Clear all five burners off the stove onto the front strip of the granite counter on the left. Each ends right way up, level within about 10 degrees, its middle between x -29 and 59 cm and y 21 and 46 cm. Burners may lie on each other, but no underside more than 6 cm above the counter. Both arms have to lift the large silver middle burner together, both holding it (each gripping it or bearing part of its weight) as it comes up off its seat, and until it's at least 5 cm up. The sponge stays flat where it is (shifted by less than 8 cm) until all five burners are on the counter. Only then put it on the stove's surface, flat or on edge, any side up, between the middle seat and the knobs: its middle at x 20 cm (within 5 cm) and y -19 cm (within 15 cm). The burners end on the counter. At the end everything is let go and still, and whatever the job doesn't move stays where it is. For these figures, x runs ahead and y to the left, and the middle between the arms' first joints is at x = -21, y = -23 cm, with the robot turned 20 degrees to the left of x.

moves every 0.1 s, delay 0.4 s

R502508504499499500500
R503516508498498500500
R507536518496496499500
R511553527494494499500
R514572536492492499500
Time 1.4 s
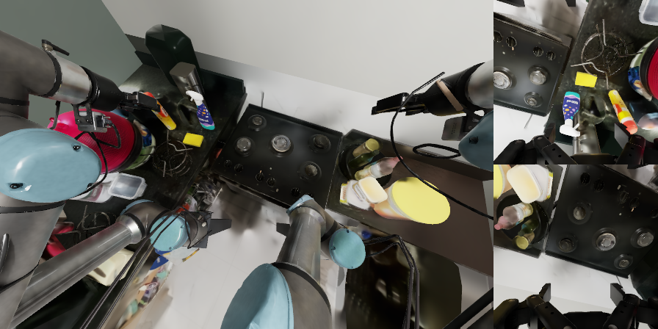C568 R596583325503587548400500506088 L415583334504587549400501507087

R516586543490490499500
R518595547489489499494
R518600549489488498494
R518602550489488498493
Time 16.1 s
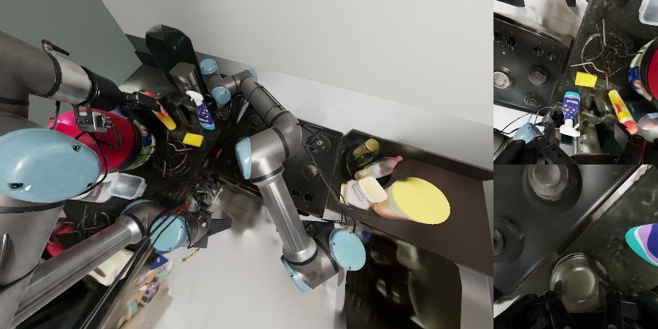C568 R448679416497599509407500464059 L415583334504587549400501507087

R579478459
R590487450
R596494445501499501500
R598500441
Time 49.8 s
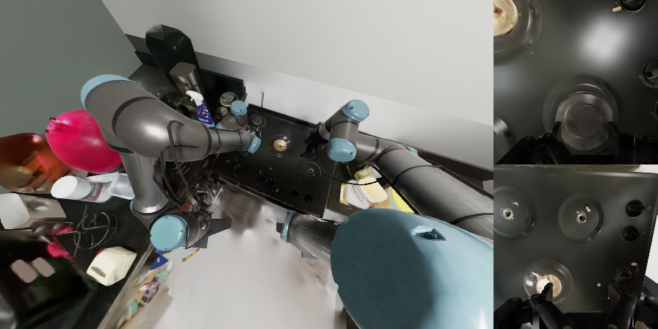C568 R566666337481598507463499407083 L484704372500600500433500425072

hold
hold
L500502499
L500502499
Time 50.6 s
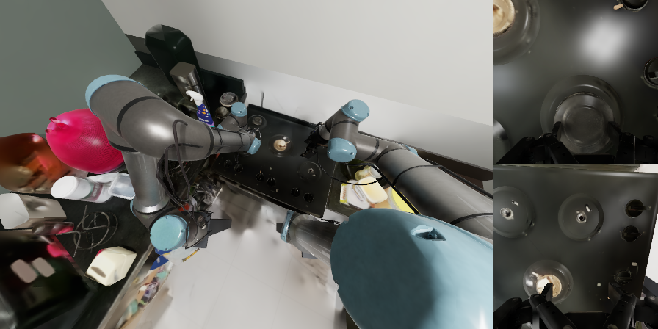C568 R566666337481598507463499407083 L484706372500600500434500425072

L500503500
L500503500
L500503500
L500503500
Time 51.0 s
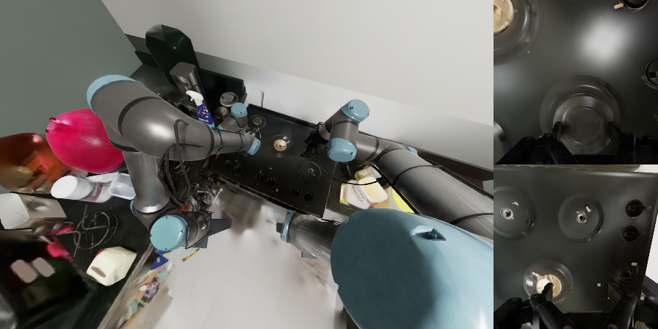C568 R566666337481598507463499407083 L484707372500600500434500425072

L500503500
L500500500
hold
L500499500
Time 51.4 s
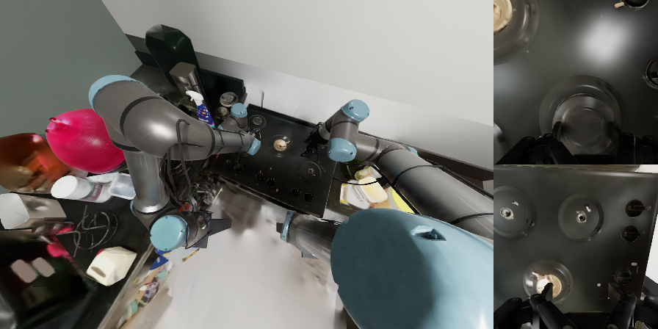C568 R566666337481598507463499407083 L484707372500600500434500425072

L500498499
L500497500
L500496500
L500495500
L500494501
L500495501
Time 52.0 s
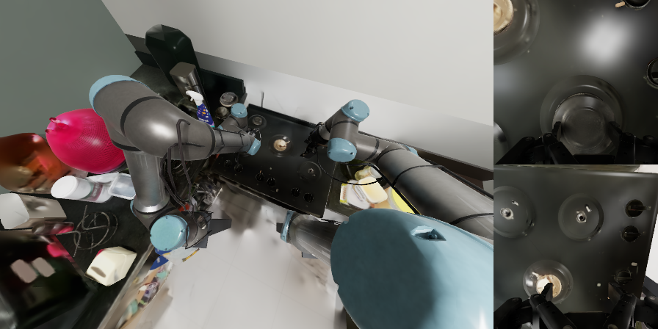C568 R565666337481598507463499407083 L484707372500600500434500425072

L501495502
L501495502
L501495502501500499500
L501495502
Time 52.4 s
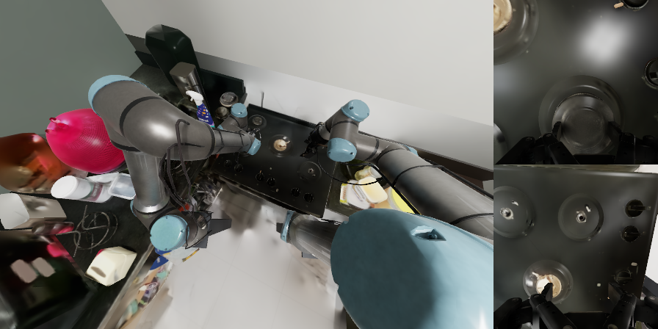C568 R565666337481598507463499407083 L484707372500600500434499425072

L501496502
L500497501
L500497501
L500498501
L500498500
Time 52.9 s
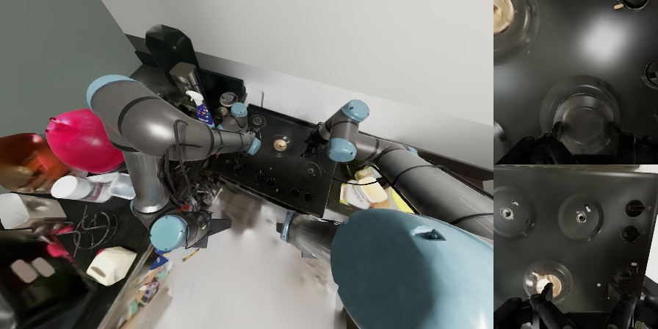C568 R566666337481598507463499407083 L484706372500600500434500425072

hold
hold
hold
L500501499
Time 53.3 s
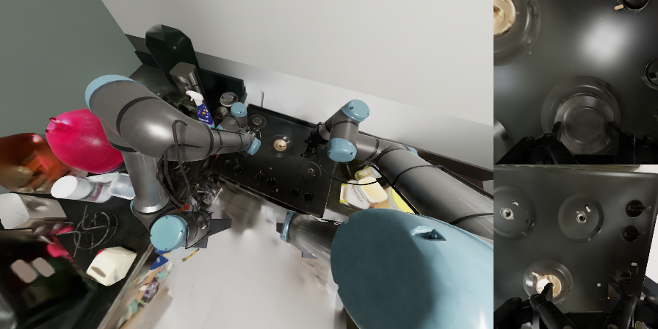C568 R566666337481598507463499407083 L484706372500600500434501425072

L500502498499501501500
L501502498
L501502499
L501502499500501501491
L501502500500501501491
L501502500500500501472
L501501500500500500472
L501500500500500500479
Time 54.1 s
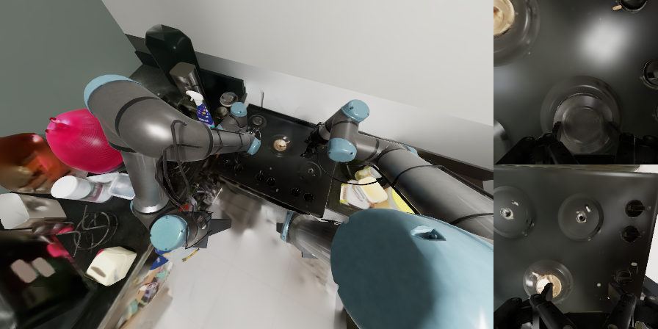C568 R566666337481598507463499407083 L484705372500600500433500426072

L500500500500500500481
L500500500500500500485
L500500500500500500485
L500491500500500500460
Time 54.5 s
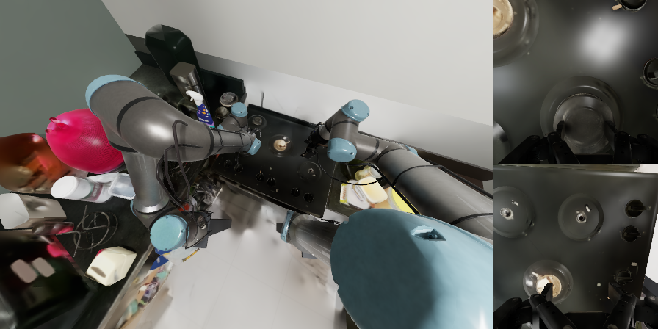C568 R566666337481598507463499407083 L484706372500600500433500426061

L500483500500500500460
L501462505500500500460
L502442512
L506432532
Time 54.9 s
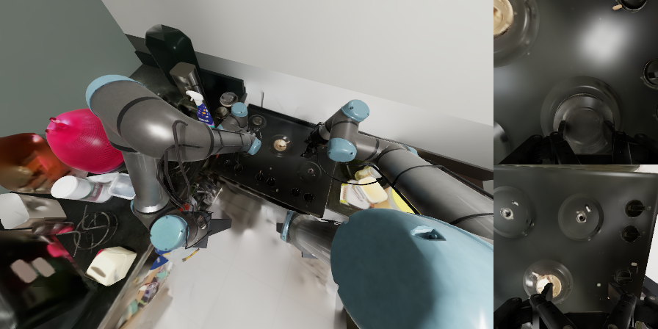C568 R566666337481598507463499407083 L484706372500600500433500426059

L508428551
L512433571
L514440585
L515446595
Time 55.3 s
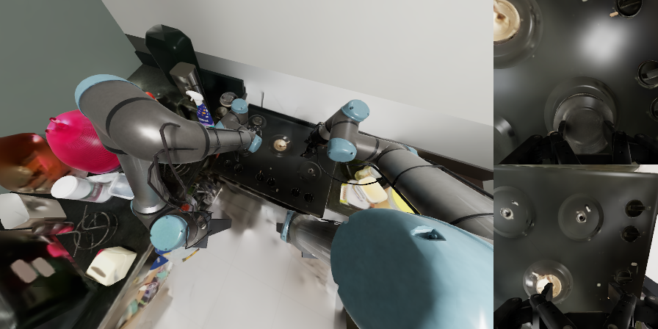C568 R566666337481598507463499407083 L484699373499600500433499426059

L514452599
L507455602
L500458604
L483463602
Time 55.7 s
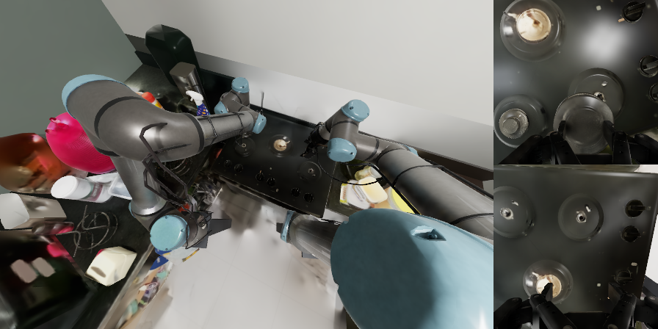C568 R566666337481598507463499407083 L487683388499600500433500426059

L468467600
L448475592
L432482584
L421491571
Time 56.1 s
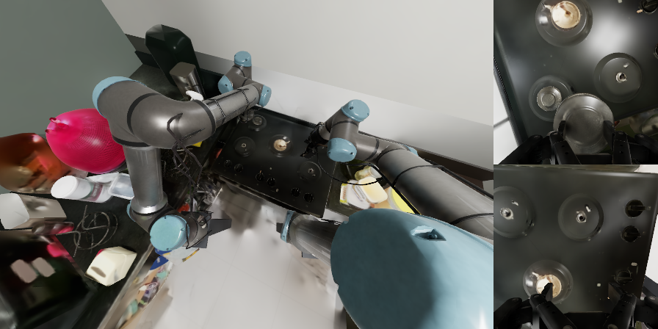C568 R566666337481598507463499407083 L490672412499600500433500426059

L415499561
L428511545
L444521532
L463523519
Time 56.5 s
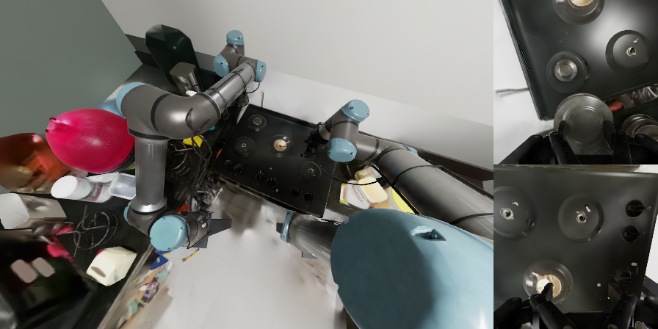C568 R566666337481598507463499407083 L480666435499600500433500426059

L478521511
L488514506
L494508503
L496505501
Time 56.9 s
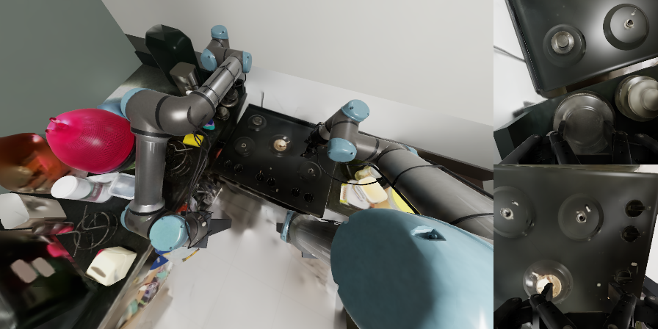C568 R566666337481598507463499407083 L461668447499600500433499426059

L497503500
L497502500
L498501500
L498501499
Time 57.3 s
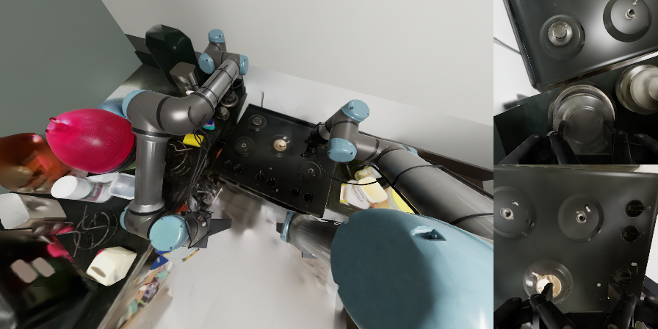C568 R566666337481598507463499407083 L459671449500600500433500426059

L498501499
L498501499500500500514
L498501499500500500513
L500492498500500500513
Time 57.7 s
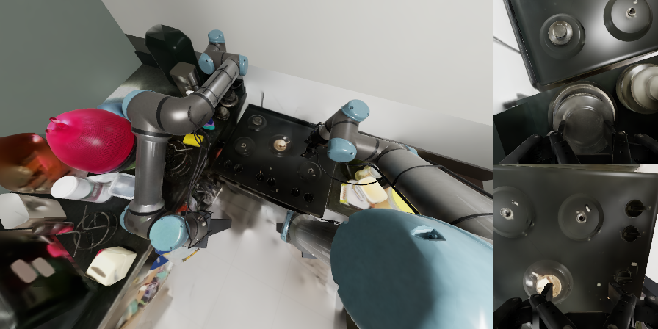C568 R566666337481598507463499407083 L459672449500600500433500426059

L502484497499500500513
L519475489499500500513
L535466483
L559473472501499501500
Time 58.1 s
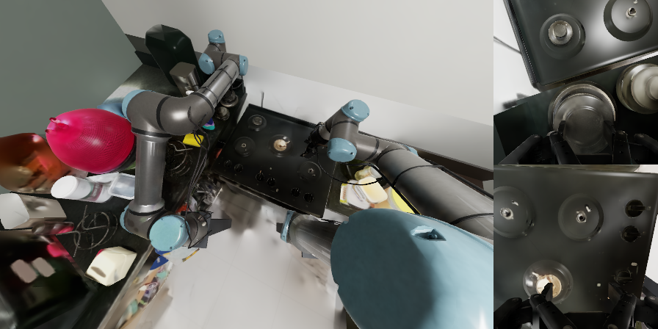C568 R566666337481598507463499407083 L459672449500600500433500426059

L576482463502499502500
L586500457505498505500
L591512454507497508500
L589530456511494513492
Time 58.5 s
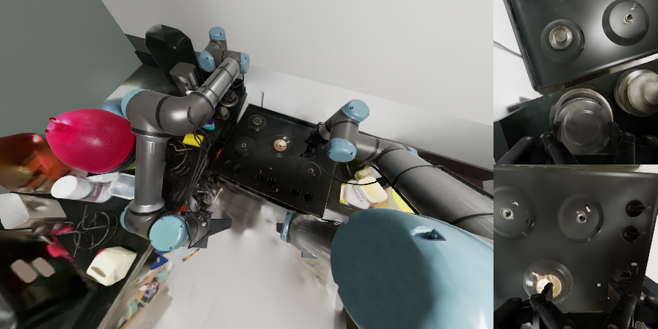C568 R566666337481598507463499407083 L462668447499600500433499426072

L585544457515493518492
L575558463518491521488
L566567467520491523488
L552572474518492520491
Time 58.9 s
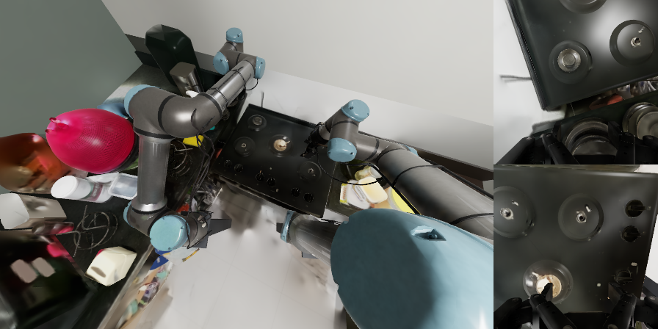C568 R566666337481598507463499407083 L482667438495600502434499425072

L541576479515493518494
L527566486511495512500
L518556491507497508500
L510539495504498505500
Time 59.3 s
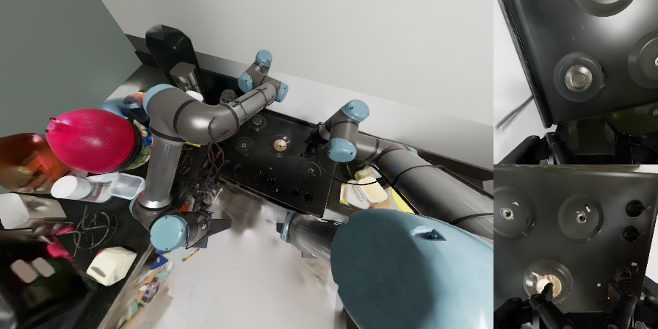C568 R566666337481598507463499407083 L501680429478597514439498420063

L505524497502499502500
L502513498
L501506499
L501503499
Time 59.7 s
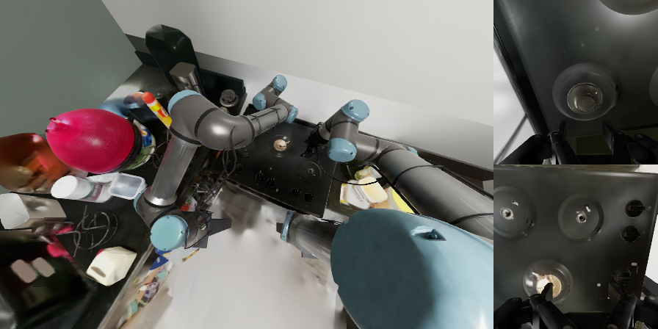C568 R566666337481598507463499407083 L509696425466591523443500418058

hold
hold
hold
hold
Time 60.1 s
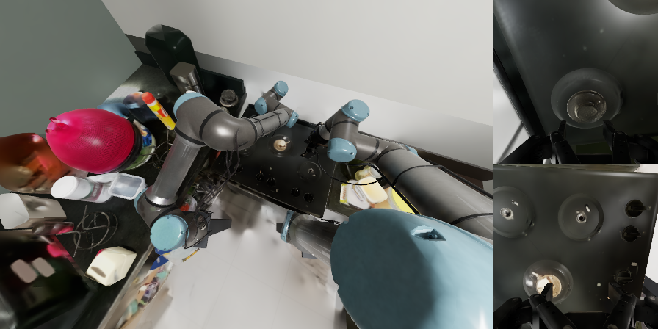C568 R566666337481598507463499407083 L509701425465591524444500417058

hold
L497504499
L495508497
L494513497
L494517497
L495518498
L496519499
L497514500
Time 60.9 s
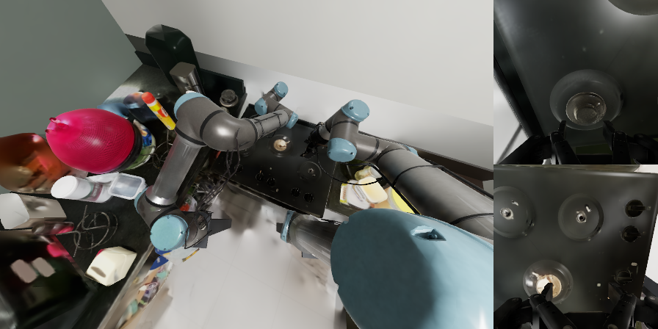C568 R566666337481598507463499407083 L509702424465591524444500417058

L498510501
L498506501500500501491
L498503501500500501491
L499501501500500500466
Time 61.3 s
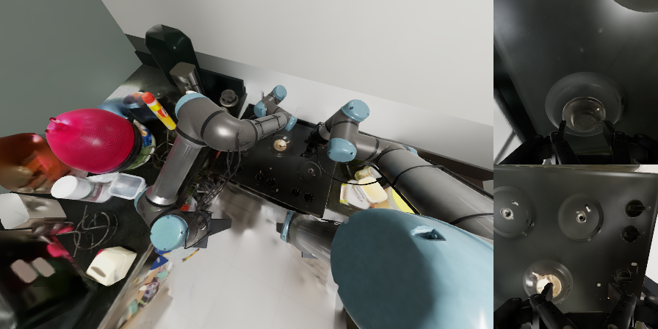C568 R566666337481598507463499407083 L508706423465591524444500417058

L499499501500500500466
L500498501500500500472
L500498501500500500475
L500499501500500500484
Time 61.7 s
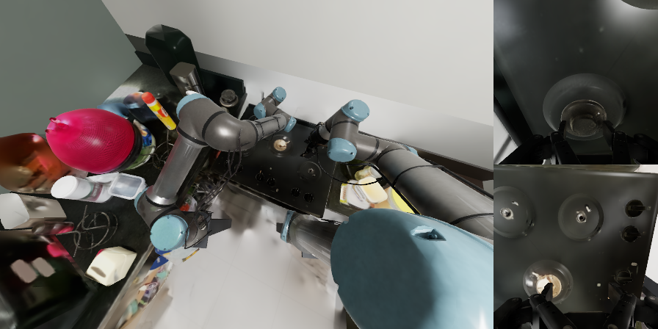C568 R566666337481598507463499407083 L508708423465590524444500417055

L500499500500500500484
L500499500500500500484
L500491500
L500482500
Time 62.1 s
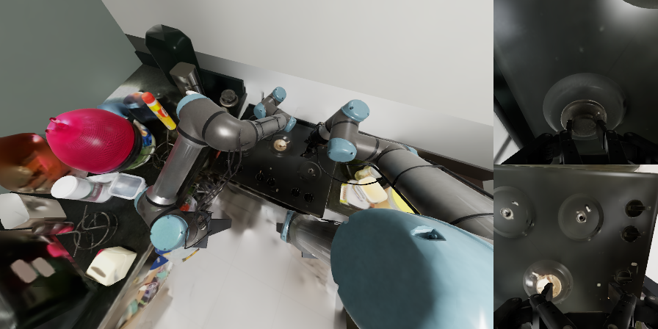C568 R566666337481598507463499407083 L508708423464590524444500417039

L498459501
L496438503
L488419507
L481406511
L468402518
L456402524
L441411532
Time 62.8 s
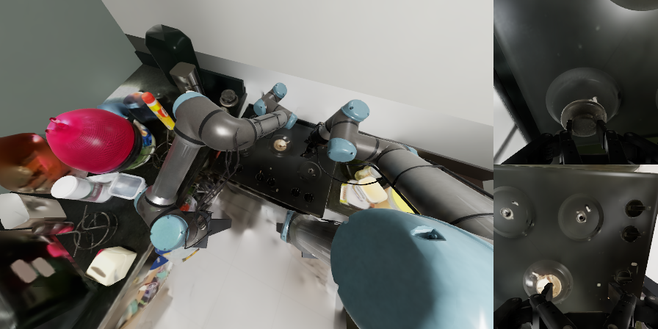C568 R566666337481598507463499407083 L507700424464590523444499417039

L429421537
L417438542
L409452545
L403468547
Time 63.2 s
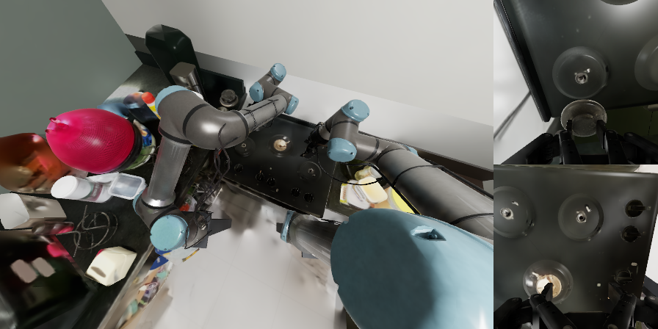C568 R566666337481598507463499407083 L501678428464590523444499417039

L399480548
L397489549
L396495550
L396501550
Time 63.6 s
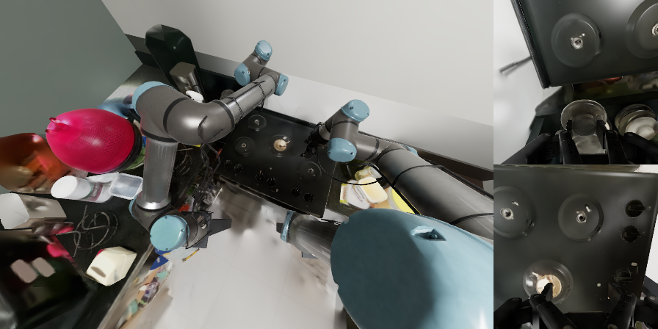C568 R566666337481598507463499407083 L482662437464591523444499417039

L396502550
L411518542
L426532535
L449547523
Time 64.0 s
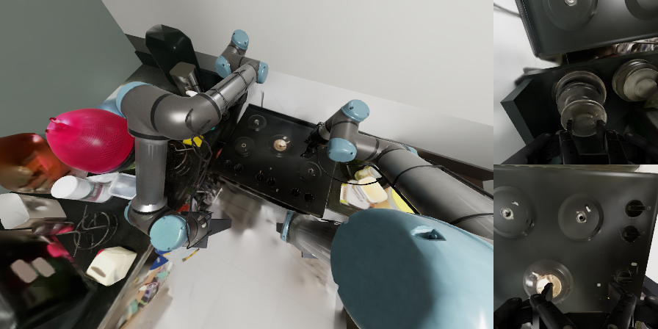C568 R566666337481598507463499407083 L457658449464590523444499417039

L468557515
L482558508
L490558504
L495547501
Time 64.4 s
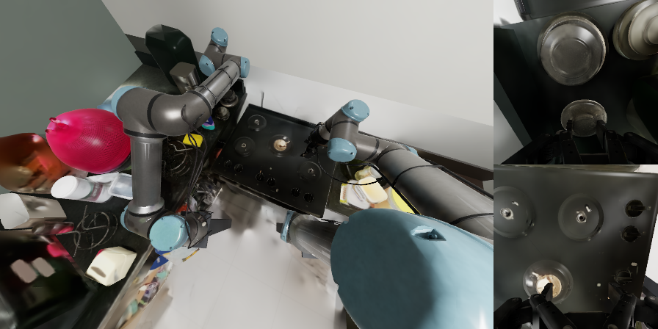C568 R566666337481598507463499407083 L435661459464590523444499417039

L497536500
L499523500
L500514499
L500508499
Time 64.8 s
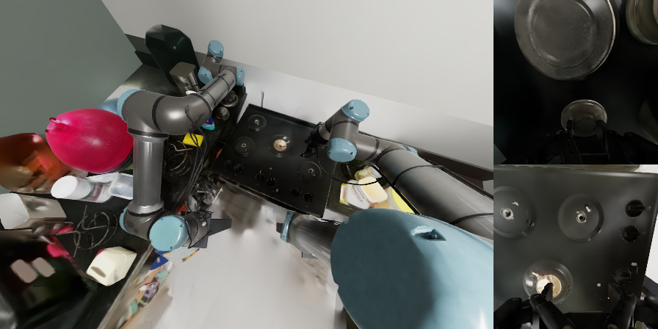C568 R566666337481598507463499407083 L429674462465590524444500417039

L500505499
L500504499
L500503500
L500503500
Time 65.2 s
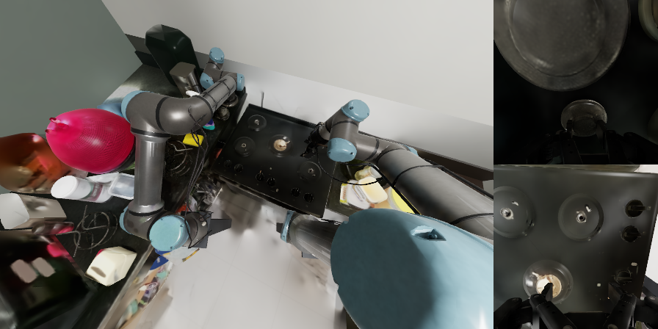C568 R566666337481598507463499407083 L428680462465590524444500417039

hold
hold
hold
hold
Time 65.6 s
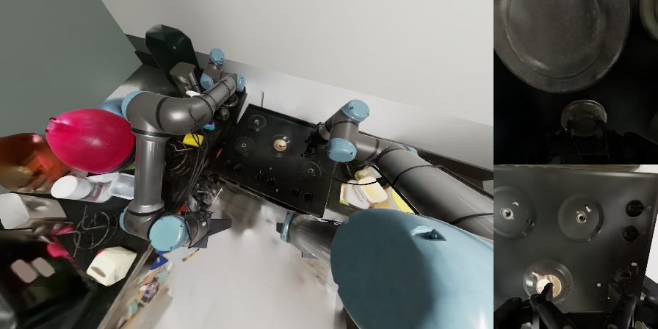C568 R566666337481598507463499407083 L428681462465590524444500417039

hold
L500499500500500500515
L500499500500500500515
L501490499500500500515
L501482499500500500515
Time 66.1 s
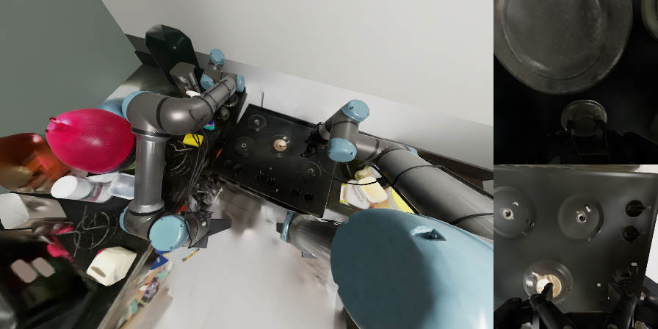C568 R566666337481598507463499407083 L428682462465590524444500417039

L504461498500500500512
L507441498
L529440488
L551444477
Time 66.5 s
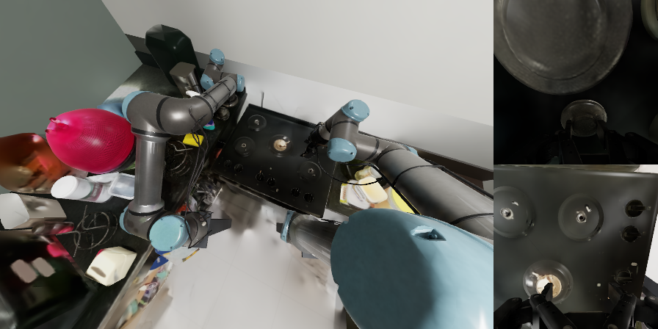C568 R566666337481598507463499407083 L428682462464591523444499417054

L572459467
L585473459
R491500501 L593483455
R482500502 L598489452
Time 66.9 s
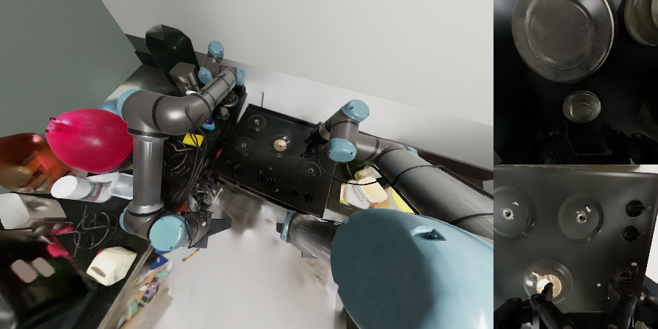C568 R566666337481598507463499407083 L430671461465591523444499417054

R461500505 L597487448
R442501507500498500500 L594483444500502500500
R422500510 L580468437499504499506
R407500511500497499500 L566455431499507499506
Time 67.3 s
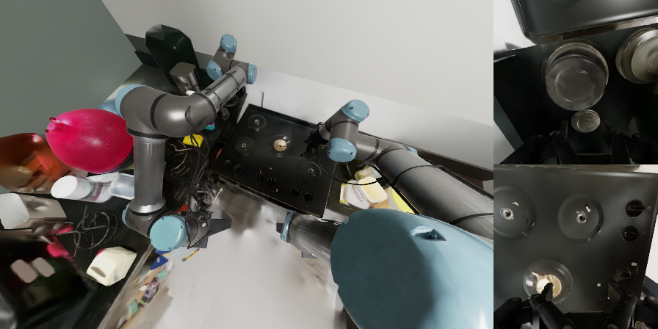C568 R565666337481598507463499407083 L449664452465591523444499417054

R397500512500497499500 L540439430499509498511
R392500513500497499500 L517428430498511498511
R389500513500497499500 L495420433498512498512
R387500513500497499500 L478416437498513498511
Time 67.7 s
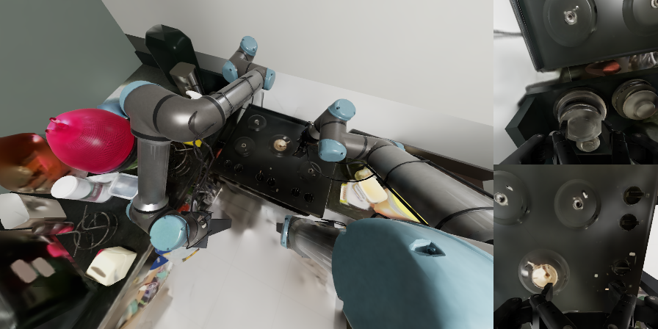C568 R553666338481598507464499407083 L472660440465591523443499418054

R386500512500497499500 L468414439498513497512
R386501512499496499500 L462413441498514497511
R386501512499496499500 L459413442498514497513
R386501513499496499500 L457413443498514497511
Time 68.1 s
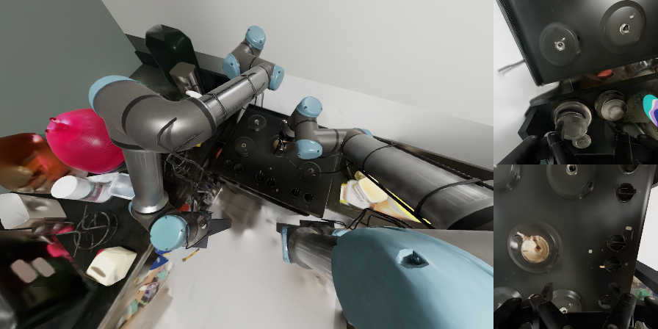C568 R528666341482598506466499406083 L478644423468592525436499423064

R388502514500497499500 L459417446498513498511
R389503515 L461422449498512498510
R392504518500498499500 L467436458498510498507
R395505519 L474448466499508499505
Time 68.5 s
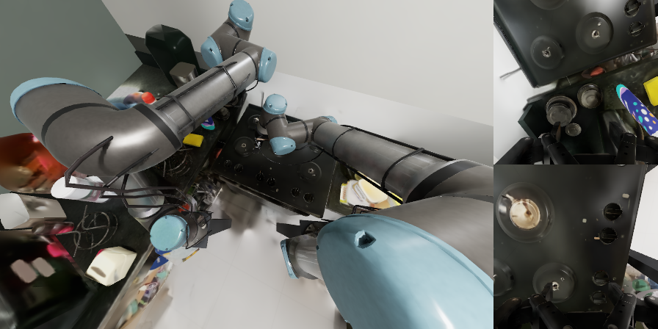C568 R501666344482598505469499405083 L470623409474593527428499431075

R399507522 L482465477499505499500
R402508524 L489479486500503499500
R406509526 L494488492
R409510527500499499500 L497494496
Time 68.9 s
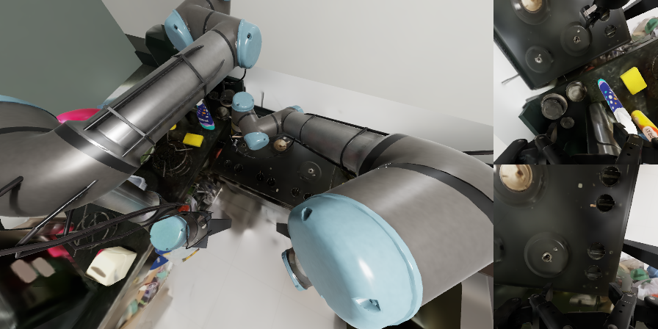C568 R474667348483598505471499404083 L461605397478594527421499439085

R412510529 L498497497
R414511529 L499498498
R417511529 L499498499
R419511529
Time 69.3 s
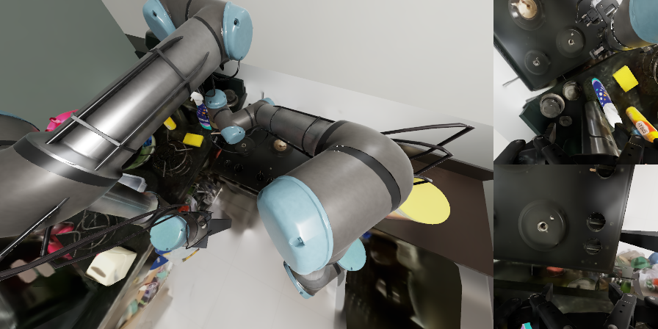C568 R451668354483598504472499404083 L458598393480594528419500441087

R431510525
R442509520
R461507513
R475505508
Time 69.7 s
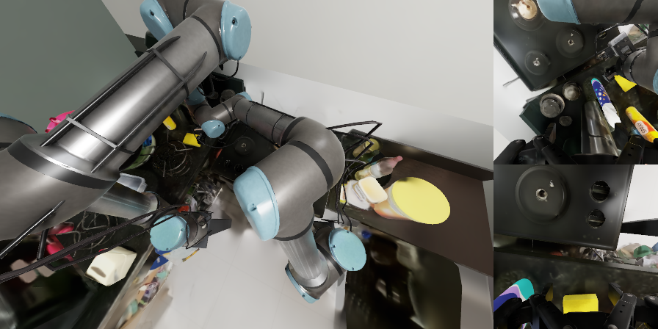C568 R430670361484599504472500404083 L457598392480594528419500441087

R487503504
R493502502
R496501500
R498501500
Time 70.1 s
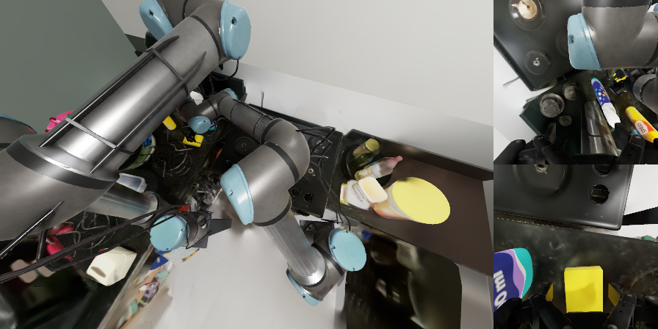C568 R416672366484599504472500404083 L457597392480594528419500441087

hold
hold
hold
hold
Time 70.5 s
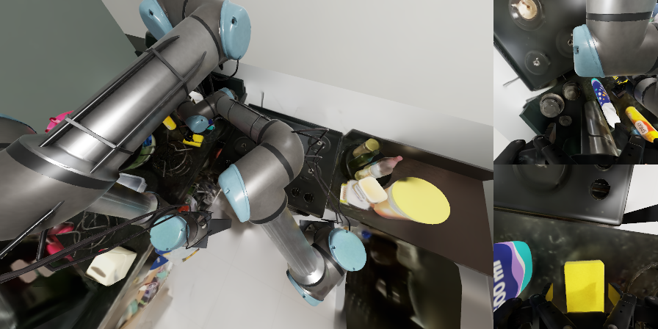C568 R413673367484599504472500404083 L457597392480594528419500441087

hold
R500506497500499500500
R500512495500497500500
R499520493500496500500
R499526492500495501500
R499528493500496501500
R499528495
R499526497
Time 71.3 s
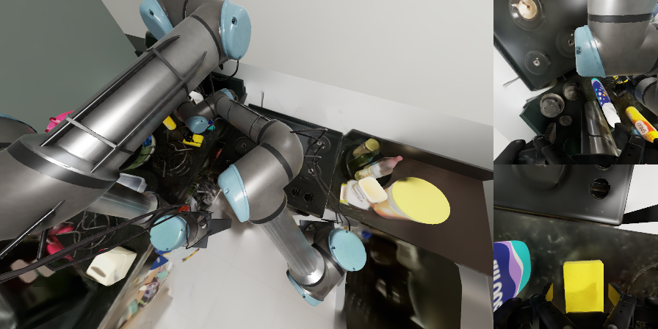C568 R413674367484599504473500404083 L457598393480594528419500441087

R499524498
R499518499
R500513499
R500508499500500500495
